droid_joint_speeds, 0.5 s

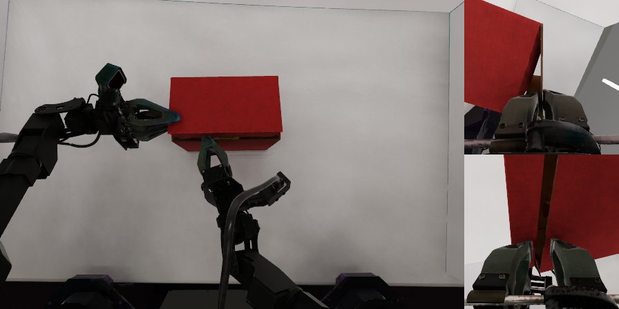R joints 57 6 36 70 -43 41, 353 28 241, 90 27 -34, -32 -11 -94, 20. L joints 2 24 19 -90 90 23, 398 89 264, 1 -100 0, 33 1 94, 3. Camera 298 -4 854, 7 -1 -100, -1 -100 1

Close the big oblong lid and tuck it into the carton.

[0.00, 0.00, 0.01, -0.03, 0.00, 0.02, 0.69, 0.00, 0.00, 0.00, 0.00, 0.00, 0.01, 1.00]
